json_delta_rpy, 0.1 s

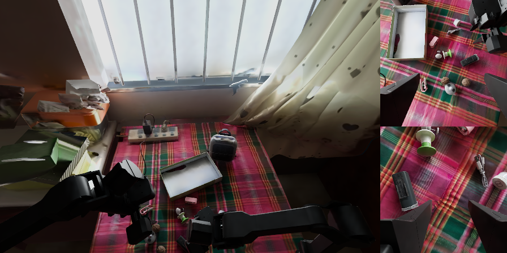R 99 -53 62, 33 17 -93, 47 -88 0, 49. L 132 130 234, 21 -48 -85, -94 -33 -4, 86. Camera -127 21 830, 70 -4 -71, -6 -100 0

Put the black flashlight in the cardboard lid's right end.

{"right": {"position": {"x": -8.7, "y": 23.8, "z": 1.1}, "rotation": {"roll": 0.3, "pitch": 0.0, "yaw": 5.1}, "grip": 0.58}, "left": {"position": {"x": 0.1, "y": 16.3, "z": -0.2}}}
